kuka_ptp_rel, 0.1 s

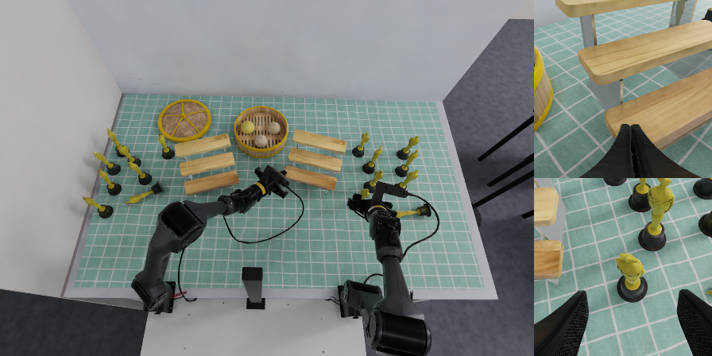R joints -12 62 -32 0 23 4, 284 -356 156, 66 -18 -73, -26 -96 -1, 67. L joints -45 122 -68 0 -27 0, 411 -88 80, 67 -64 -37, -69 -72 0, 0. Camera -89 -18 1022, 46 -1 -89, 2 -100 2

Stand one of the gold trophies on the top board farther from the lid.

R: GRIP(66.3)
L: PTP_REL {A1 0.00, A2 -0.04, A3 0.05, A4 0.01, A5 0.01, A6 -0.01}
